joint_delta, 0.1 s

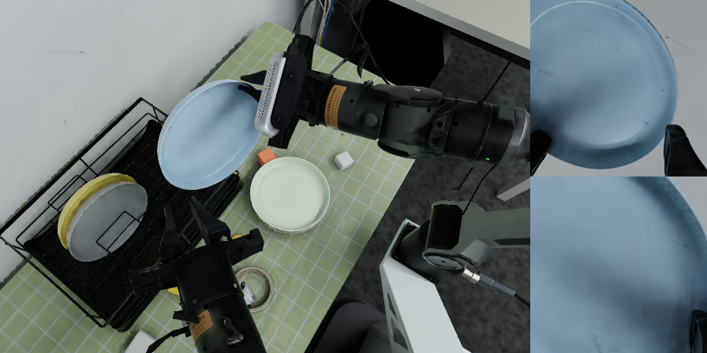R joints 13 63 -45 -56 13 22, 364 -264 393, 93 2 -38, 24 -80 54, 4. L joints -60 92 -65 -82 -29 -98, 327 -71 378, 82 -50 -27, 56 80 21, 23. Camera 179 -13 773, 21 -35 -91, -84 -55 2

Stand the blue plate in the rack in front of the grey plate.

R500500500500500500496 L520523471496525512499
